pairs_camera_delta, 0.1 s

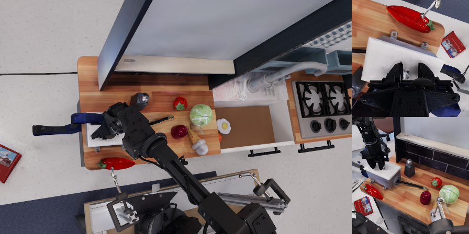R -145 33 622, -41 19 89, -83 34 -45, 25. Camera 800, 42 -18 -89

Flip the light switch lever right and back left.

position x=+23 y=-1 z=-13 rotation rx=+0.2 ry=-0.2 rz=+0.9 grip=+7
